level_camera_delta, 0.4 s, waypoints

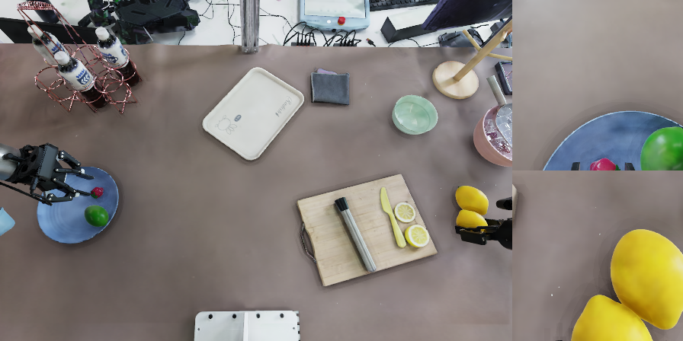R 613 787 128, -7 94 33, 97 -1 23, 88. L -455 745 228, 47 89 -1, -1 -1 -100, 43. Camera 816, 1 94 35, 100 -1 0

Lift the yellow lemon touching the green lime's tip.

R500488499500500501437 L500500500500500500499
